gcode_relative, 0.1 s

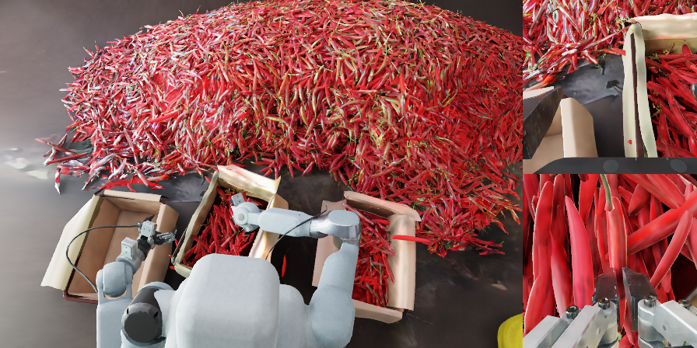R 408 71 159, 22 13 -97, 50 -86 0, 7. L 304 337 393, 80 -19 -57, -23 -97 0, 101. Camera 33 -37 1537, 40 3 -92, 10 -99 2

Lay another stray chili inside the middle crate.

T1 G91 G1 X0.0 Y0.0 Z0.0 A0.0 B0.0 C0.0 S3.6
